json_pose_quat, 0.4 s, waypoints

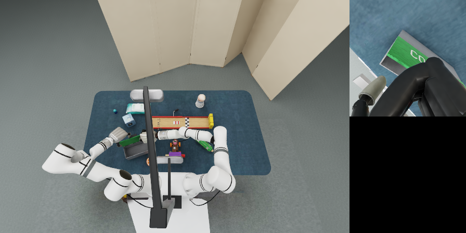R 340 179 163, 39 15 -91, -36 93 0, 85, tips -23 79 136, -30 155 144, -32 80 87, -42 81 67, -56 83 55. L 283 333 188, -17 -10 -98, 81 -57 -9, 68, tips -2 83 132, 11 146 146, 18 80 84, 35 78 77, 50 82 63. Camera -43 -29 1260, 43 1 -90, -2 -100 -2
{"right": {"position": [0.340, 0.179, 0.163], "rotation": [0.209, -0.177, 0.961, 0.037], "gripper": 0.085, "thumb": [-0.023, 0.079, 0.136], "index": [-0.030, 0.155, 0.144], "middle": [-0.032, 0.080, 0.087], "ring": [-0.042, 0.081, 0.067], "little": [-0.056, 0.083, 0.055]}, "left": {"position": [0.283, 0.333, 0.188], "rotation": [0.002, 0.881, 0.462, -0.100], "gripper": 0.068, "thumb": [-0.002, 0.083, 0.132], "index": [0.011, 0.146, 0.146], "middle": [0.018, 0.080, 0.084], "ring": [0.035, 0.078, 0.077], "little": [0.050, 0.082, 0.063]}}

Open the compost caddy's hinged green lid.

{"right": {"position": [0.360, 0.186, 0.162], "rotation": [0.211, -0.177, 0.961, 0.038], "gripper": 0.090, "index": [-0.030, 0.154, 0.145]}, "left": {"gripper": 0.075, "thumb": [-0.002, 0.084, 0.132], "index": [0.011, 0.145, 0.146]}}
